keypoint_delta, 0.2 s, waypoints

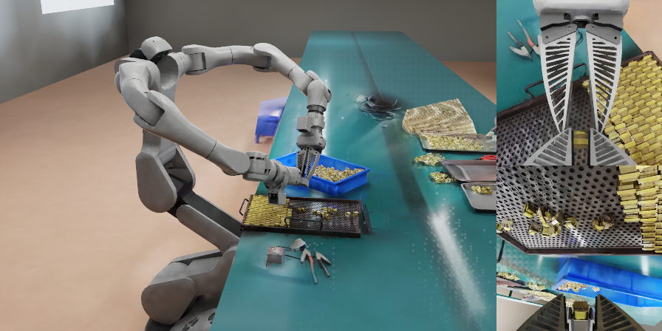R 188 683 1682, 50 45 74, -86 16 49, 29. L 198 669 1705, -19 79 -58, -85 15 50, 14. Camera 815, 0 34 94, 100 0 0

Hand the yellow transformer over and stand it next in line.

R490490485504499497497500502 L499494503506502501497504507
